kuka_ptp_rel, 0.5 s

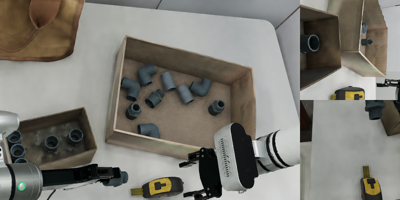R joints 25 93 -106 -105 -117 -92 133, 262 -140 110, 1 35 -94, 100 -1 0, 51. L joints -8 -109 97 77 85 73 -174, 272 28 148, 10 -90 -42, -1 -42 91, 24. Camera 127 190 855, 35 -32 -88, -13 -95 29

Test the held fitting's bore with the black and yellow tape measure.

R: PTP_REL {A1 -1.59, A2 5.12, A3 -5.20, A4 5.58, A5 -6.64, A6 5.78, A7 -2.79}
R: GRIP(51.6)
L: GRIP(0.0)
